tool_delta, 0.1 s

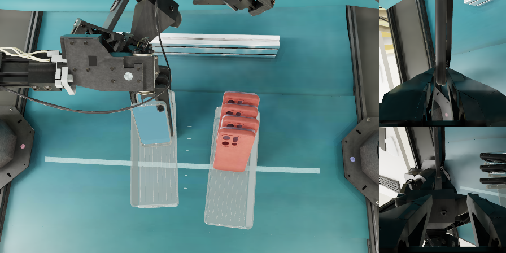R -2 413 333, -67 72 19, 68 70 -23, 34. L -172 542 303, -50 68 53, 70 68 -21, 9. Camera 790, -2 96 28, 100 2 0

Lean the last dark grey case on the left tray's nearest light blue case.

R501493496503501498499 L511507472502524502491
